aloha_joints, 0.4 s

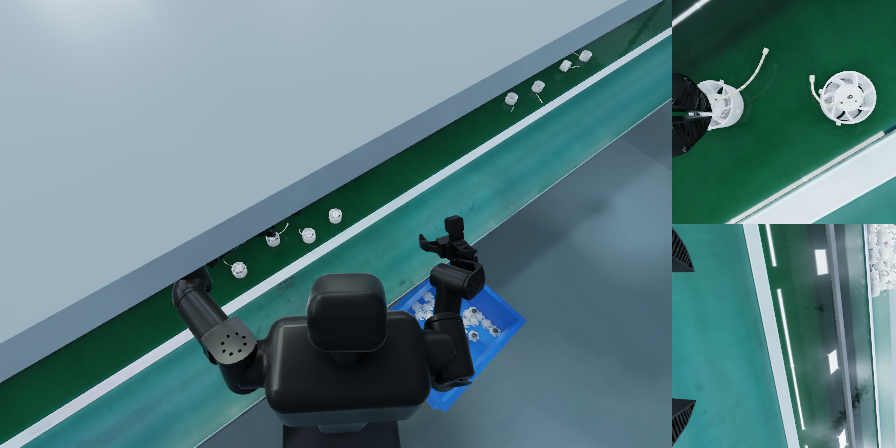R joints -2 -8 -16 -134 35 70 65, 479 -343 148, 80 20 -57, 27 -96 4, 94. L joints -76 39 -85 -84 -7 44 -80, 540 230 69, 0 0 -100, -100 1 0, 2. Camera -186 39 1308, 52 -3 -85, -5 -100 1
[-1.333, 0.688, -1.475, -1.470, -0.128, 0.767, -1.393, 0.02, -0.042, -0.148, -0.272, -2.345, 0.613, 1.221, 1.127, 1.00]

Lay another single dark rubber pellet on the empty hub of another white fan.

[-1.332, 0.689, -1.472, -1.427, -0.124, 0.731, -1.388, 0.00, -0.042, -0.148, -0.272, -2.345, 0.613, 1.221, 1.127, 1.00]
